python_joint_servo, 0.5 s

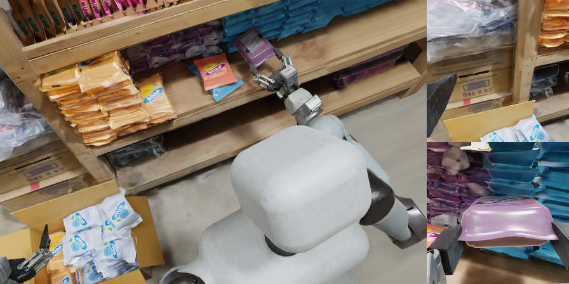R joints -86 57 45 141 27 -18 7, 474 -264 663, 98 10 16, 7 -98 19, 75. L joints 129 -53 -124 -119 -67 32 56, 300 455 686, 89 -37 -26, -39 -92 -2, 101. Camera -57 180 1458, 39 -22 -90, -49 -87 0
right.servo_j([-1.500, 1.003, 0.782, 2.468, 0.464, -0.314, 0.130])
right.gripper.move(0.075)
left.servo_j([2.258, -0.929, -2.162, -2.084, -1.177, 0.557, 0.974])
left.gripper.move(0.101)

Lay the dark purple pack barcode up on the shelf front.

right.servo_j([-1.666, 0.849, 1.000, 2.428, 0.225, -0.254, 0.027])
right.gripper.move(0.035)
